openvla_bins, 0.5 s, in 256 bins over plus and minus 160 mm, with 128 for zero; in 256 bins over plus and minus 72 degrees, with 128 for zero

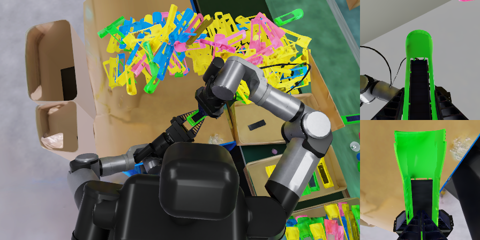R 82 -27 1015, -18 29 94, 62 78 -13, 4. L 75 -17 1025, 74 -64 -22, -62 -77 13, 41. Camera 1231, 1 -32 -95

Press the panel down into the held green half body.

128 128 127 128 128 128 9 128 128 128 128 128 128 76
